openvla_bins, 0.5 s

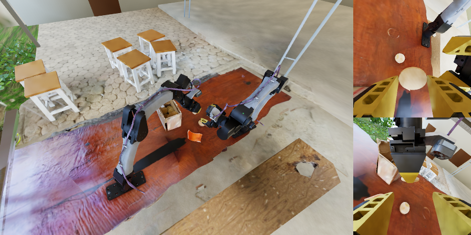R 167 -23 783, -66 -39 64, 52 -85 2, 69. L 112 -51 823, 68 42 60, 51 32 -80, 50. Camera 806, 0 -62 -79

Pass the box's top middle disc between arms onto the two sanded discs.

127 128 128 127 128 128 188 128 128 128 128 128 128 131
